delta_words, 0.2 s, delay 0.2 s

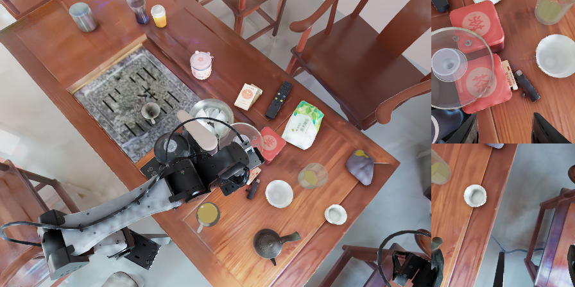R 428 583 -67, 19 89 42, 90 2 -44, 98. L 66 680 169, 51 80 31, 50 2 -87, 41. Camera 896, 0 94 34, 100 0 0

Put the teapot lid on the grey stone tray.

L right 63 down 35 near 124 tipaway 1 cw 22 tipleft 4 close 10
